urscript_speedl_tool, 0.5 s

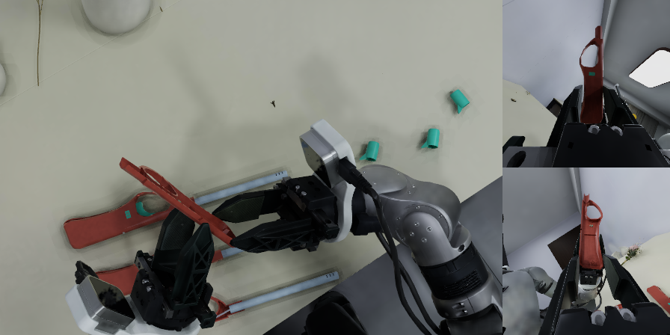R -16 618 88, -85 -48 -23, -49 53 69, 30. L -49 587 89, 28 -63 72, 47 -56 -68, 29. Camera 827, 0 97 22, 100 0 0

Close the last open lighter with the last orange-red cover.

speedl(in_tool([0.003, 0.002, -0.012, -0.03, 0.00, 0.02]), a=5) # right
rq_move(106) # right
speedl(in_tool([0.001, 0.000, -0.003, -0.01, 0.01, 0.01]), a=5) # left
rq_move(203) # left
